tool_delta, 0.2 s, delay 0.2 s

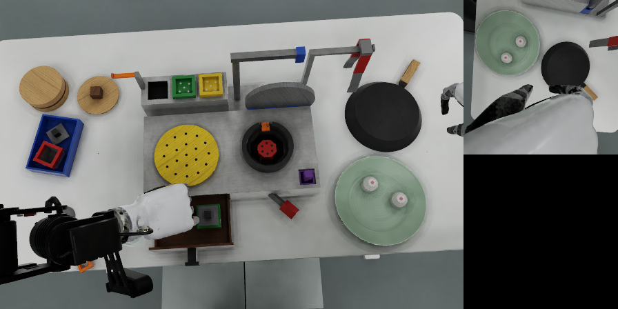R 329 651 260, -19 98 5, -20 -9 98, 22, tips -1 126 192, 0 169 211, -15 120 159, -37 126 154, -58 132 150. L -135 786 116, -9 100 4, 96 7 26, 46, tips 5 97 200, 6 175 212, 18 115 159, 40 119 155, 62 123 151. Camera 866, -3 95 30, 100 3 0

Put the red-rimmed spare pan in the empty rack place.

R500500500500500500504t500500500i500500500l500500500 L507505479501495485454
